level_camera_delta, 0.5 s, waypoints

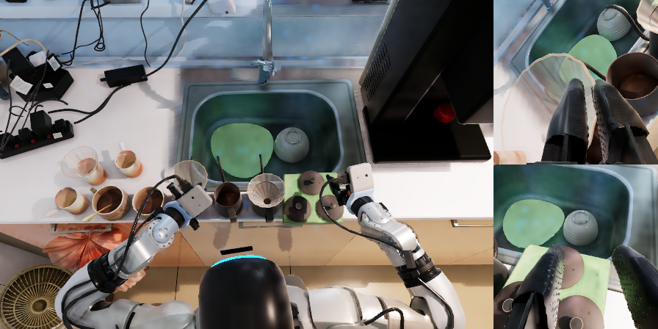R 207 703 308, -23 48 85, 97 1 25, 39. L -128 680 270, 38 50 78, 62 48 -61, 7. Camera 862, -3 90 44, 100 3 0

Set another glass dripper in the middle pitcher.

R500500500500500500501 L560526497499521502493
